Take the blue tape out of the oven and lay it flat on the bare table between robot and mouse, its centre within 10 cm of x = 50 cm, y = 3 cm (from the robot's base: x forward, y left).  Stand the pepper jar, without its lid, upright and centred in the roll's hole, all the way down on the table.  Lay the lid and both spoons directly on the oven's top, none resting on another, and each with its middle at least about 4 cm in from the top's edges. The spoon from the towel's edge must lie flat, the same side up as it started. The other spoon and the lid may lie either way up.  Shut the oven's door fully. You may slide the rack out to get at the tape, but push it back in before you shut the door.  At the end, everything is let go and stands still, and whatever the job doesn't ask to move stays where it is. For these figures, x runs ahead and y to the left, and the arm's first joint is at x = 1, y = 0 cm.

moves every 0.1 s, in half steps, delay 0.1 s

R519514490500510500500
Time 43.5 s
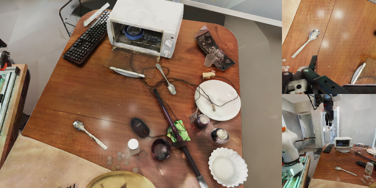C563 R409596319497599512488488599088e292536321

R537528483498518500500
R558544473498528500500
R572556462496534503500
R572556460496536503500
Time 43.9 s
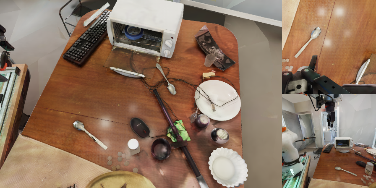C563 R414600317498599511498489599088e296535321

R574556459496538503500
R578552459496538501500
R574544461496536501500
R578544459496536501495
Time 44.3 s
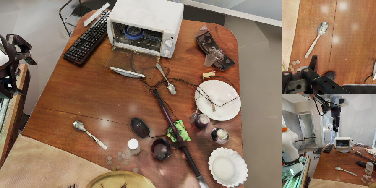C563 R424610312499600509516491598088e306533322

R582544458496538503495
R580542460496538503500
R582544460498538502500
R586546459498538500500
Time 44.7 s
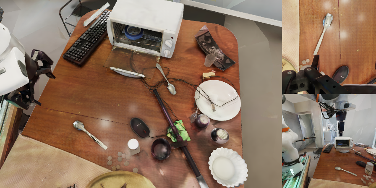C563 R433618307499600507533493594083e316532322

R582542462498536500500
R584544461498538500500
R586546461498540500500
R583542464498538500500
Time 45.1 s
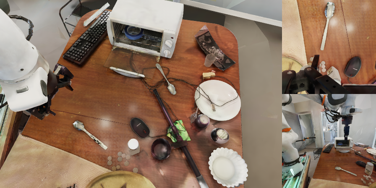C563 R443625302500600505549496587083e327533321

R584546461498538500495
R588546461500538500495
R584544461500536500500
R586546461500538502500
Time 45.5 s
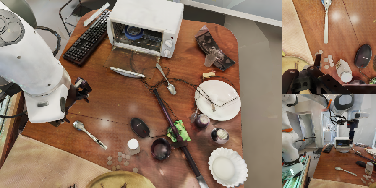C563 R453633298500600503563497578078e339535321

R588548459498540500500
R586546461498538500500
R588548461498538500500
R590550460500538500500
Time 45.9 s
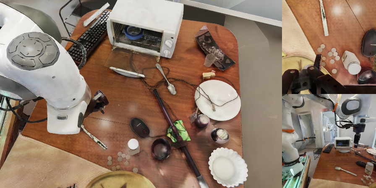C563 R463641293500600501576499565078e351540320

R588546461500536500500
R588550461500536500500
R589554463498536500500
R591558464498536500500
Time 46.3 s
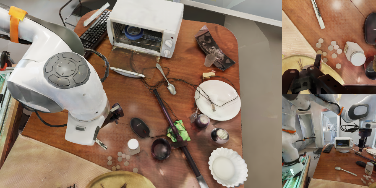C563 R473648288499600500586501551078e362546318

R588560469500534498500
R581558474500528498500
R571552478502524498500
R559542480502520498500
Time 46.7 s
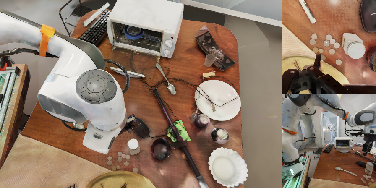C563 R482658285499600499592502539078e372554317

R552530482502516498500
R544522483502514498500
R538514487502512498500
R533512490502512498500
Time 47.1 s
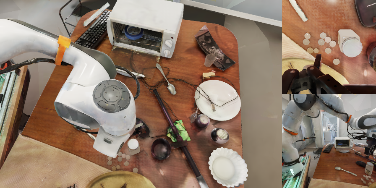C563 R487663284499600499594501533078e377559317

R529510490502510498500
R527510491502510498500
R527510491502508498500
R525508491502508498500
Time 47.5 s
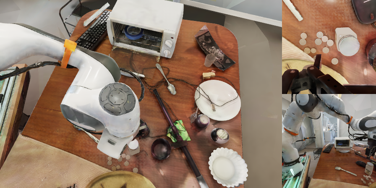C563 R489665283499600499595501530078e379562317

R521504492504506497500
R519502492504506497500
R515498493
R513496493
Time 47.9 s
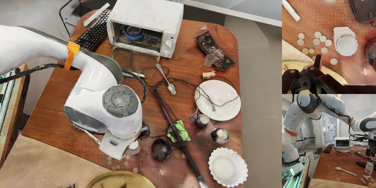C563 R490666283499600499596501529078e380563316

R513496495
R513494495
R511496496
R511496496
R511496496
R511496496
R511496496
R511496496
R511496496
R509498496
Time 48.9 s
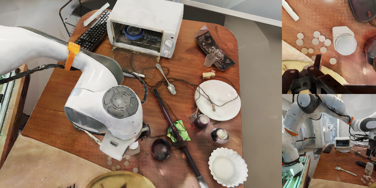C563 R491666283500600500596500528078e381563316

R506498497
hold
hold
hold
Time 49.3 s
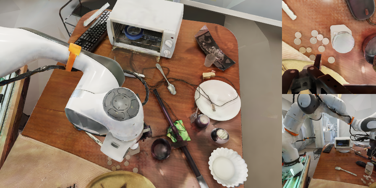C563 R492666282501600500596499527078e381564316

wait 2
R499522506500500502491
R500544510500500502491
R500542510500500502493
R502548510
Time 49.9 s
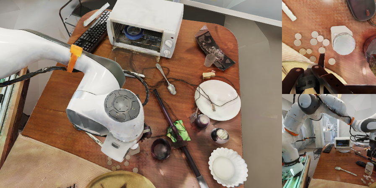C563 R491670283499600501596501527069e382565316

R508546511
R510542510
R510530508
R507526507
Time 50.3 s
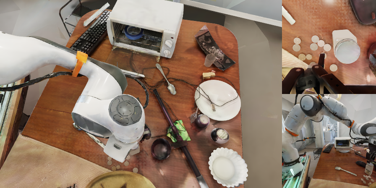C563 R491676283498600501596502527068e384568316

R507520507
R507520507
R507516507
R507516507
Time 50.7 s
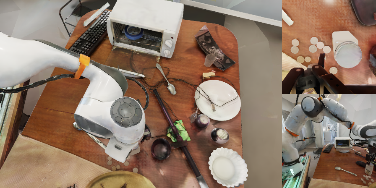C563 R491679283498600501596502527068e385569316

R507518505
R507520505
R505518505
R505512507
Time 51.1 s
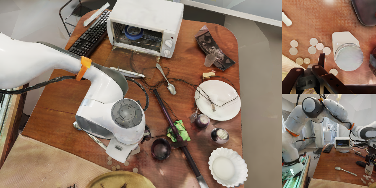C563 R491681283498600501596502526068e385570316

R505506507
R505502507
R505500505
R505500505
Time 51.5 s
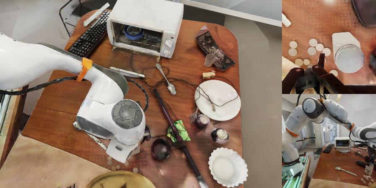C563 R492682283499600501596501527068e386571316

R503502506
R499502504
R496502503
R496502503
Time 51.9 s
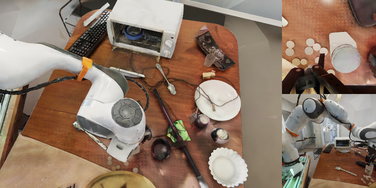C563 R493682284500600500596500527068e386571316

R494502501
R494502501
R494502501
R494502501
R494502501
R494502501
R494502501
R496500503
R496498501
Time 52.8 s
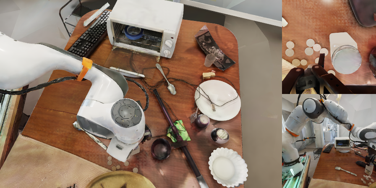C563 R492682284500600500596500527068e386571316

R498496500
R498496500
R498496500
R498496500
R498496500
R498496500
R498496500
R498496500500500500460
R498496500500500500460
R498496500500500500460
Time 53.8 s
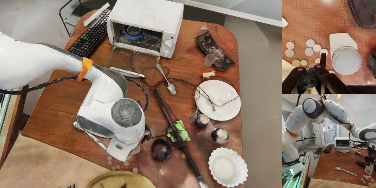C563 R492682284500600500596500527055e386571316

R498496500500500500460
R498498500500500500460
R498498498500500500460
R498498500500500500460
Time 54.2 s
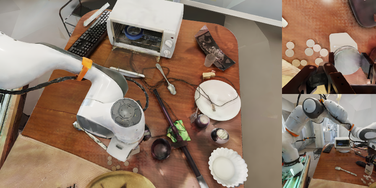C563 R492682284500600500596500527044e385570316

R498498500500500500460
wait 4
R496504499
R494512499
R494512499
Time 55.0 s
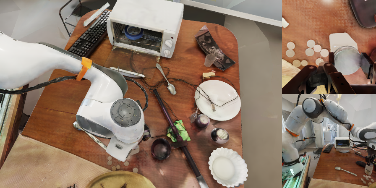C563 R492682284500600500596500527044e385570316

R496512501
R496512501
R496512501
R496512501500480502490
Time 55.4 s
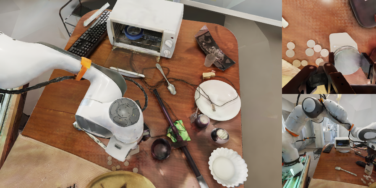C563 R492682284501600500596499527044e385570316

R496512501500460502490
R496512499500428502490
R496512499498402502490
R495512497498384502490
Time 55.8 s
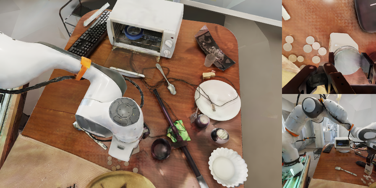C563 R492682285500600500586500552044e385570315

R495512495500374502490
R497512494500370502490
R497512494500366502490
R497512494500366500490
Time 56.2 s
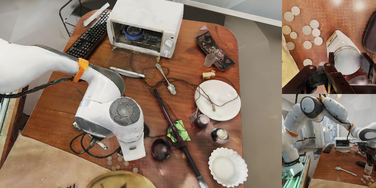C563 R491682285500600500538500592044e384569312

R497512494500366500490
R499512494500366500490
R498512492500366502490
R498512492500372502490
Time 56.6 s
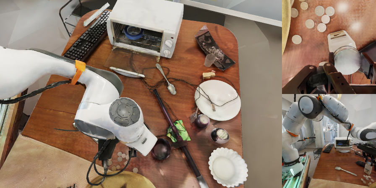C563 R491682285500600500473500596043e383569308

R498512490500380502490
R498512490500418502490
R498514488500452502490
R499504486498476502490
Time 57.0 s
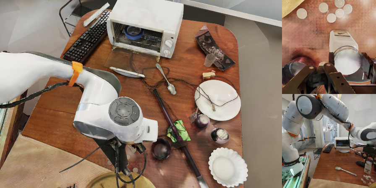C563 R491682286501600500432500574043e382569305

R499496486498488502490
R501486485499492504490
R503474485499494504490
R503456485
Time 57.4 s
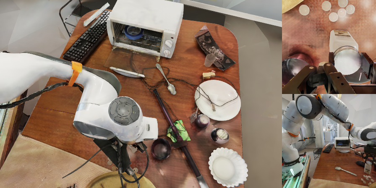C563 R492681286501600500429501571043e382568305

R503440485
R501434484
R501434484
R499456484
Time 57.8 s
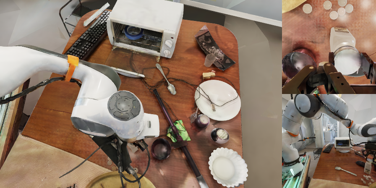C563 R492672286501600500429501571043e380566306

R499476486
R499494486
R499502486
R499502486
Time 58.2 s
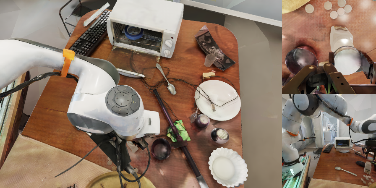C563 R492669286501600499429501570043e379564306

R503502485
R508502488
R509504492
R509506494
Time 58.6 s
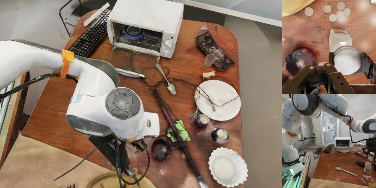C563 R491669285500600500429500570043e379565306

R509506494
R509506494
R509506494
R509506494
R507504495
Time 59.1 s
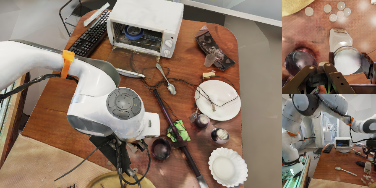C563 R491669284499600500428500570043e380565305

R504504497
hold
hold
hold
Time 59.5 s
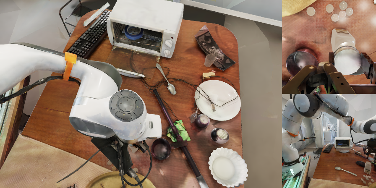C563 R492670284499600500428500570043e380566305

R498496502
R498496500
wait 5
R497492529502502498490
R497486558503504495490
R494480585503506495490
R491476602503508495490
R486474609503510493490
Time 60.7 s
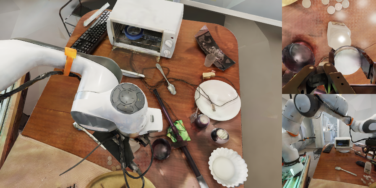C563 R493668292500600501428499569043e380565307

R485478582503508493490
R485480578502510491490
R485480580504512491490
R487480590506512491490
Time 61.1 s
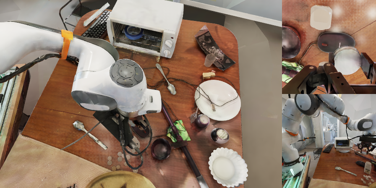C563 R493665304501600502429499570043e378562311

R488484576505510493490
R487482580504510491490
R488482584504512491490
R488480594506512491490
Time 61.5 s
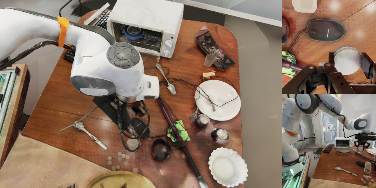C563 R493662316503600504430500572043e376559315

R486484576504512491490
R486482578504512491490
R487482580504512491490
R487480590506512491490
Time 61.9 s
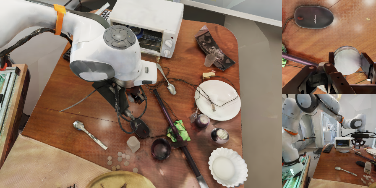C563 R492660327505600505432500573043e375557318

R488484574507510493490
R486482578507512493490
R487480580507512493490
R489480590506512491490
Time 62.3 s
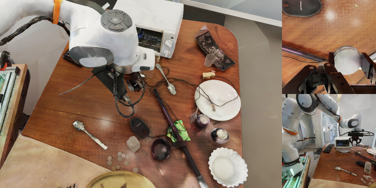C563 R492657339507600507434500575043e374555321

R488484574504512491490
R488482578504512491490
R487482580505512493490
R488480588506512491490
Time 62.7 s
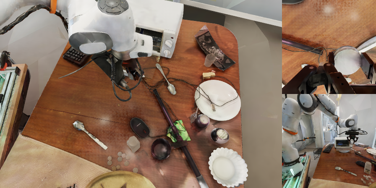C563 R492655351509599508435500576043e373554325

R489484571507510493490
R490484573507510493490
R490482577507512493490
R490480587506512491490
